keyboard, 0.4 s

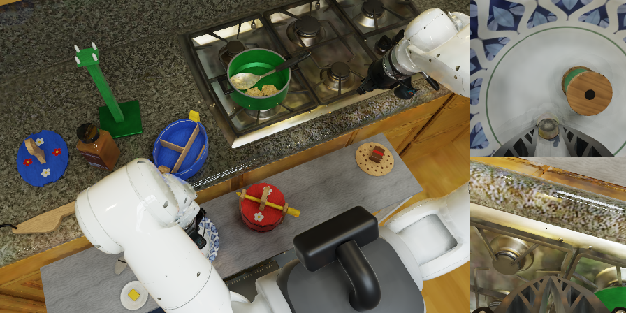R 356 768 615, -9 93 36, -80 15 -59, 0. L -141 1068 277, 0 100 0, -72 0 -69, 15. Camera 977, 0 89 46, 100 0 0

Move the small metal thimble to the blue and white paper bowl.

L> a1 z26
